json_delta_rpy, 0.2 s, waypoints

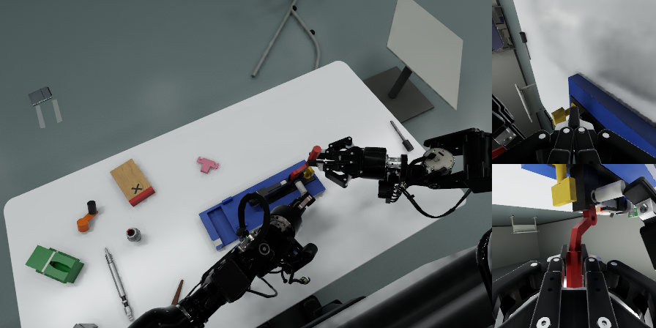R 390 -149 131, 62 73 -29, -75 66 8, 19. L 331 -101 65, 37 -75 -56, -1 59 -80, 0. Camera 136 167 847, 40 -20 -89, -45 -89 0

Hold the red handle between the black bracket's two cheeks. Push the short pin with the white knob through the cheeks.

{"right": {"position": {"x": 0.1, "y": 0.0, "z": 0.1}, "rotation": {"roll": 0.0, "pitch": 0.0, "yaw": 0.1}, "grip": 0.00}, "left": {"position": {"x": 4.0, "y": -0.1, "z": -0.8}, "rotation": {"roll": 0.0, "pitch": -0.2, "yaw": 0.3}}}
